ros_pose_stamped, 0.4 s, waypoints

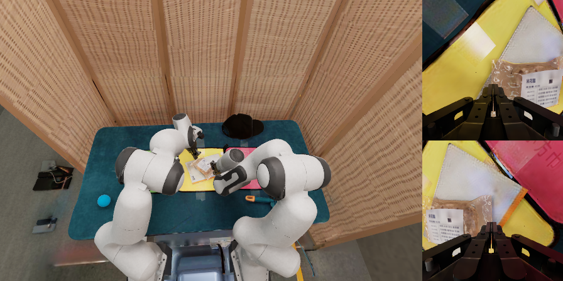R 420 -98 54, 18 25 -95, -68 -67 -30, 1. L 529 19 52, -17 -20 -97, -65 -71 26, 1. Camera -98 -36 1208, 54 -3 -84, -3 -100 2
right_pose: {position: {x: 0.4196, y: -0.0980, z: 0.0535}, orientation: {x: -0.914, y: 0.376, z: -0.036, w: 0.151}}
right_gripper: {position: 0.0013}
left_pose: {position: {x: 0.5293, y: 0.0194, z: 0.0518}, orientation: {x: 0.923, y: -0.360, z: -0.045, w: 0.124}}
left_gripper: {position: 0.0014}

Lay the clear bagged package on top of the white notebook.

right_pose: {position: {x: 0.4101, y: -0.1039, z: 0.0537}, orientation: {x: -0.918, y: 0.370, z: -0.036, w: 0.137}}
right_gripper: {position: 0.0001}
left_pose: {position: {x: 0.5274, y: 0.0252, z: 0.0556}, orientation: {x: 0.920, y: -0.367, z: -0.053, w: 0.128}}
left_gripper: {position: 0.0004}
